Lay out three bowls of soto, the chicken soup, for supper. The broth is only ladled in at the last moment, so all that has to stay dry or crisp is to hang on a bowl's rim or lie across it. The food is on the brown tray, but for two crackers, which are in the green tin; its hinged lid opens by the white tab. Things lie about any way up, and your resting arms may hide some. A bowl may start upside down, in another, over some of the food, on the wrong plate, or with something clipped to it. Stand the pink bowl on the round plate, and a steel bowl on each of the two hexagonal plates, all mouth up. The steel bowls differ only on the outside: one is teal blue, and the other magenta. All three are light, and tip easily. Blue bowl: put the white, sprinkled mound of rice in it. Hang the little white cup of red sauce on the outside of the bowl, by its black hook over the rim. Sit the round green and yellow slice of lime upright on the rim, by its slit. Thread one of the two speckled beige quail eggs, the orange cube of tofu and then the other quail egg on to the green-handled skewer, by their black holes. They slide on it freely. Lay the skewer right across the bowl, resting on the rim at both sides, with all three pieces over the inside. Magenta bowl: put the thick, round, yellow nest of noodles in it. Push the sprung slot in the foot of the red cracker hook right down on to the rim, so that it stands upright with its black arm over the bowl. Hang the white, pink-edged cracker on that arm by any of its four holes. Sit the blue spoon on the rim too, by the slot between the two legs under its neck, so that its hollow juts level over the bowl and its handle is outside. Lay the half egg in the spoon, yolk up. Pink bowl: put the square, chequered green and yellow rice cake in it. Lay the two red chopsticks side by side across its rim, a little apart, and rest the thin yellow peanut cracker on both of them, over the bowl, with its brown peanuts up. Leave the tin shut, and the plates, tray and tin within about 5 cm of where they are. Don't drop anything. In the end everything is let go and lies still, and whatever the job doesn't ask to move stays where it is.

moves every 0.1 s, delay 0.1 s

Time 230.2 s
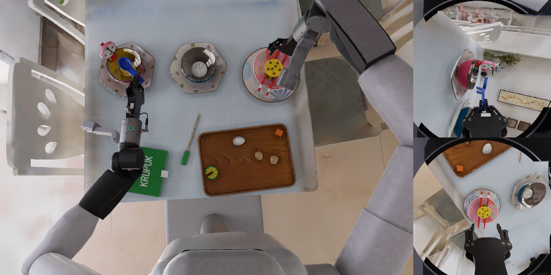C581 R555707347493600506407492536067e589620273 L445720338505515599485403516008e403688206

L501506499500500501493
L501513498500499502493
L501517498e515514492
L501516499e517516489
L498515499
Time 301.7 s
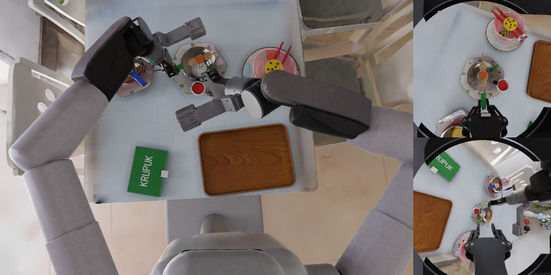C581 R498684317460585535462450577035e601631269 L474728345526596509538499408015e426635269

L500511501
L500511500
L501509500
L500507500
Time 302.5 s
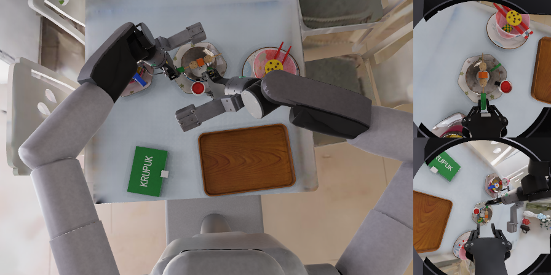C581 R498684317460585535462450577035e601631269 L474733345525596509539499408016e428638269

L501500500500500500509
hold
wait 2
R512499498500500500509 L499490500
R525498496500500500509 L497481499
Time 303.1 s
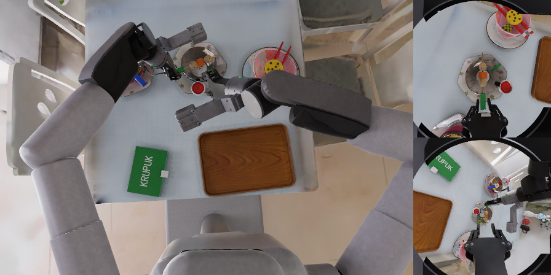C581 R499684317460585535462450577037e603631267 L474733345525596509538498408025e427636269

R533497496500500500516 L494470499
R535495496500500500511 L494465499
R537495496500501500517 L493457499
R537495497501501500512 L492452498
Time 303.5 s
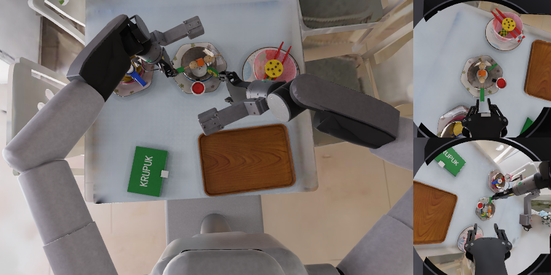C581 R513683314460585534462450578056e612631259 L472720344525596508538498408025e424630267

R532495497501500500514 L492447500501500500529
R527496498500500500508e518506479 L493445500501500500529e489479490
R515497500500500500505e509505489 L495455501502500501535e492485492
R504498500 L500466501501500499520
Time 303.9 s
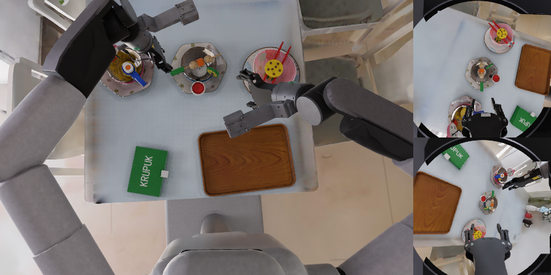C581 R524682314460585535462450578069e619632252 L468700343524597509539499408059e420621264

L500483500500500500511
L499493501
hold
hold
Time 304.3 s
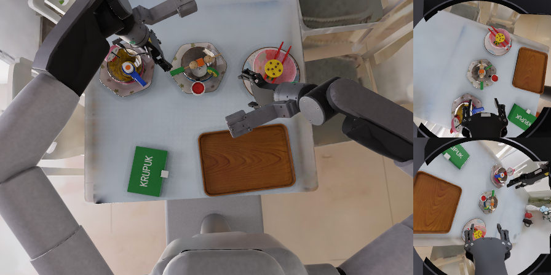C581 R524682314460585535462450578070e620632251 L468696343525597509538499408070e419619263

hold
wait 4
L492502502501506503490
L484504504501512507490
L473506506501518512474
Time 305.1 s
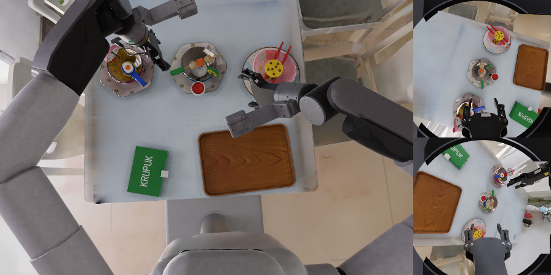C581 R524682313460585535462450578070e620632251 L465697343521598508530501405062e421618264

L467507508502523515479
L464509508502524516467
L465511508501523516477
L465514507501524516487
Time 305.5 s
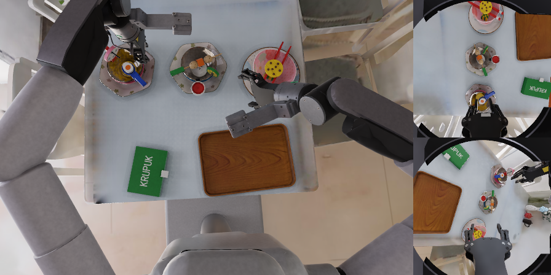C581 R524682313460585535462450578070e620632251 L451700347501600507494507400023e425617266

L465517507501524515500
L464522506501524515500
L464523507501524516500
L469523505500521514500
